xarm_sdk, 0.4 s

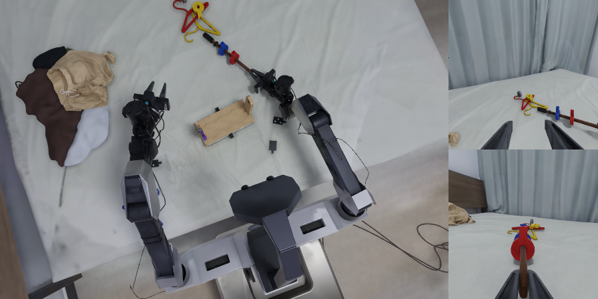R 622 -211 67, 88 42 -21, 43 -90 0, 9. L 597 166 315, 82 -46 -33, -49 -87 0, 35. Camera 173 82 1302, 14 -5 -99, -34 -94 0
right.set_servo_cartesian([621.8, -211.3, 67.3, 180.0, -77.7, 25.7])
right.set_gripper_position(85)
left.set_servo_cartesian([596.8, 166.0, 315.1, -179.8, -70.4, -29.6])
left.set_gripper_position(320)

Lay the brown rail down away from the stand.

right.set_servo_cartesian([618.9, -214.6, 46.7, 181.8, -80.2, 23.8])
right.set_gripper_position(0)
left.set_servo_cartesian([596.8, 166.1, 314.9, -179.8, -70.4, -29.5])
left.set_gripper_position(328)
